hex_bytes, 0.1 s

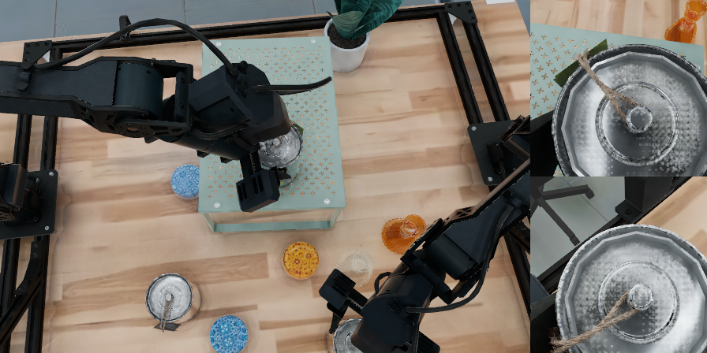R 132 713 -17, -37 79 -49, -80 0 60, 75. L 8 564 248, 61 78 12, 19 0 -98, 79. Camera 775, -1 94 35, 100 2 0

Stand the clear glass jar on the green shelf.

8158017EC80080080096C8018007F5800800800000
